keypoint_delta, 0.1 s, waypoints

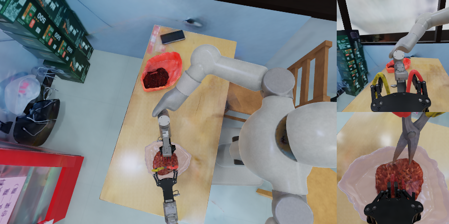R -1 1115 42, 10 67 -73, -99 0 -14, 8. L -17 906 -25, -14 -10 98, 99 -1 14, 70. Camera 1172, 0 97 26, 100 0 0

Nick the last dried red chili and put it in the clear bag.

R506505503494505504503506505 L500500501505501500496501498
